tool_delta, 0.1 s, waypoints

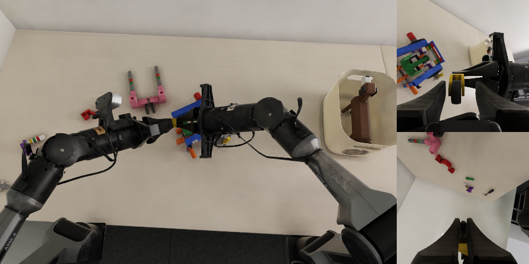R -38 614 268, -82 55 16, 0 29 -96, 7. L -80 582 249, 73 51 45, 65 -73 -22, 37. Camera 878, 0 93 37, 100 0 0

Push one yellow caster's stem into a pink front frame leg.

R500500500500500500493 L499496514501501500501
